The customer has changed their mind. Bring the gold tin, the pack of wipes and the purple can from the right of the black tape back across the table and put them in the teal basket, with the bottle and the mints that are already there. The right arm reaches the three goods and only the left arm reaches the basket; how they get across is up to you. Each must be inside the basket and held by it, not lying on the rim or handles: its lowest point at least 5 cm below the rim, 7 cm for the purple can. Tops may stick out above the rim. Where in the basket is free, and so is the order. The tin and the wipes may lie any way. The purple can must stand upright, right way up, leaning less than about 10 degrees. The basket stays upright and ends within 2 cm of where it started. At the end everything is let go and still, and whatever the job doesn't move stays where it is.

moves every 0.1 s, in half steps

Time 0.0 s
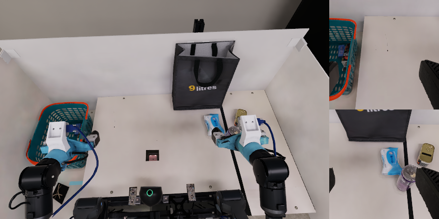C557 R558656330494565576600501508095 L417656326498563577600498505095

R513514513493506500500
R525528527487512498500
R546554550474520499500
R561574570465524498500
R575590585458526501500
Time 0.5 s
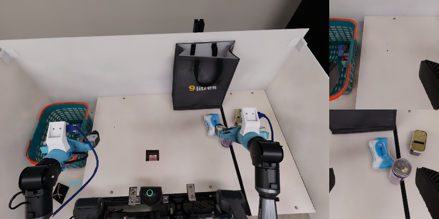C557 R565665337503576565600500495095 L417656326498563577600498505095

R583594592457526502500
R586592597460524502500
R586590597463520504500
R588590598468518505500
R592590596472516503500
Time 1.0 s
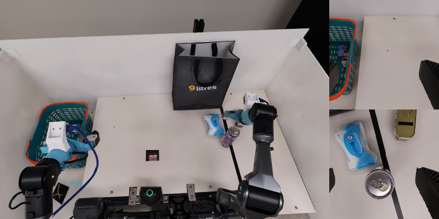C557 R582686357507592538598501479095 L417656326498563577600498505095

R591590598478512504500
R592592596481510504500
R586586590484508502500
R578578584490506500500
R560560565493504500500
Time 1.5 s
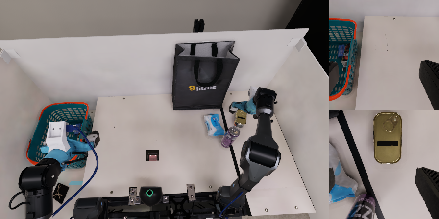C557 R598705375506597524596501472095 L417656326498563577600498505095

R548544550
R530522527
R519508515
R511500505
R509498504
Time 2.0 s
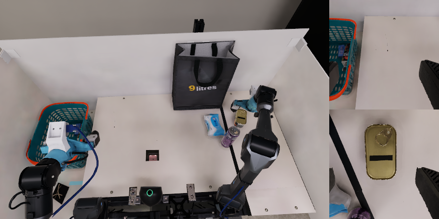C557 R602710380506597523596501471095 L417656326498563577600498505095

R508498503
R508498503
R508500503
R506500502
R504500501
hold
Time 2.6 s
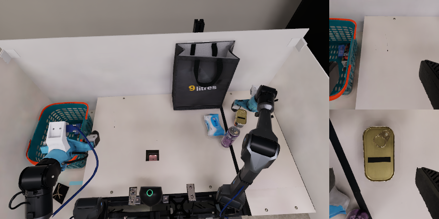C557 R603710380507597523596500471095 L417656326498563577600498505095

hold
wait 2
R501522503
R504542505
R506574509
R508598510497498501500
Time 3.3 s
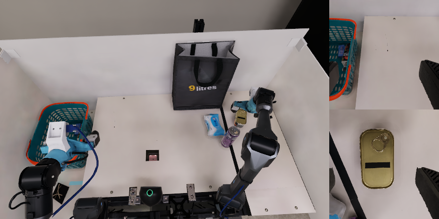C557 R604716382507597524596500471095 L417656326498563577600498505095

R505602513
R506594516
R504576515
R501562513
R498538506
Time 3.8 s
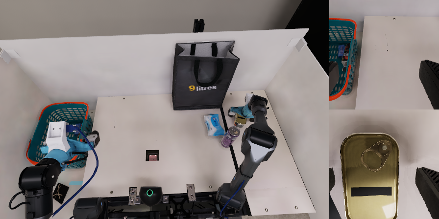C557 R606733385508597523596499472095 L417656326498563577600498505095

R496520502
R494508498
R495504497
R493504496
R493504496
R495504497
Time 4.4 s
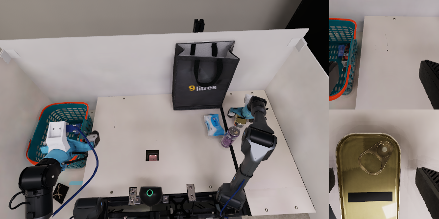C557 R606735385507597523596499472095 L417656326498563577600498505095

R496502499
hold
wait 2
R498500499502498501460
R500500500502498501460
R500498500500498500460
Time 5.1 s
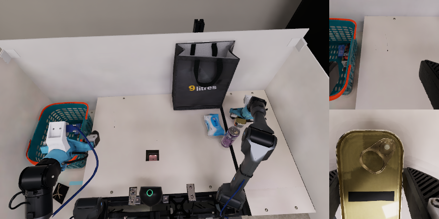C557 R605735384507597523596500473058 L417656326498563577600498505095

R502496501500500500460
R502496501500502500460
R502496501500502500460
R502496501500500500460
R495476497
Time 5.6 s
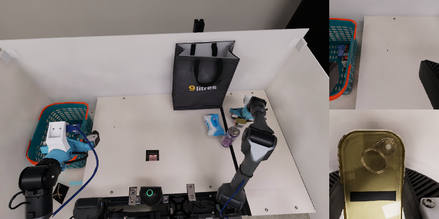C557 R605735384507597523596500473053 L417656326498563577600498505095

R489458495
R462426484
R439396480506498499490
R411368481509494497490
R394358479509488497490
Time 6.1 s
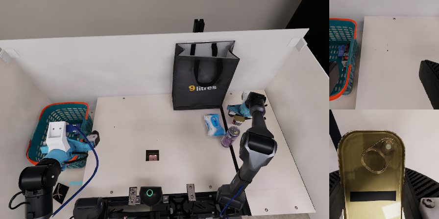C557 R595719381506597524597501475053 L417656326498563577600498505095

R376372476507486497490
R363386475507484497490
R348418475504484498490
R338442472504482498490
R333470469503482499490
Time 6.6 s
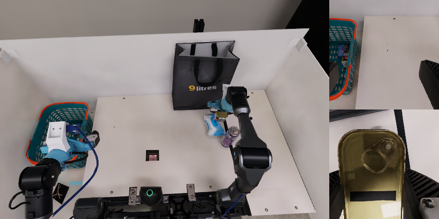C557 R564702376503597526599500488053 L417656326498563577600498505095

R332492463500482500490
R334510460498480499490
R336516461497478498490
R336522464497476498490
R335528466498476496490
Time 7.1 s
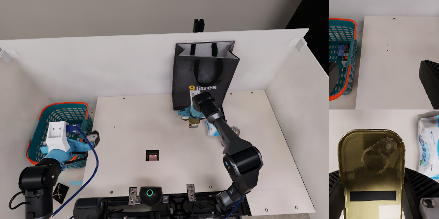C557 R528705367499597523600500505053 L417656326498563577600498505095

R334534470499478497490
R333534472501480498490
R334534474503482499490
R333534476504482501490
R334536474506484502490
